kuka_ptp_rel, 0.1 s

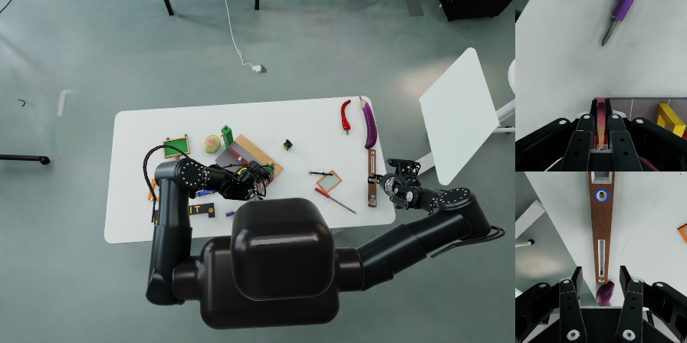R joints 96 -66 -65 92 -51 -4 -4, 328 -479 87, 49 -9 -87, 19 98 0, 50. L joints -100 -4 36 -88 32 -23 25, 292 28 64, 9 -10 -99, 71 70 0, 11. Camera 9 17 1214, 31 -1 -95, -7 -100 -1

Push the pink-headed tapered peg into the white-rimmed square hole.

R: GRIP(50.2)
L: PTP_REL {A1 0.10, A2 -0.16, A3 0.03, A4 0.51, A5 0.03, A6 -0.25, A7 -0.15}
L: GRIP(0.0)
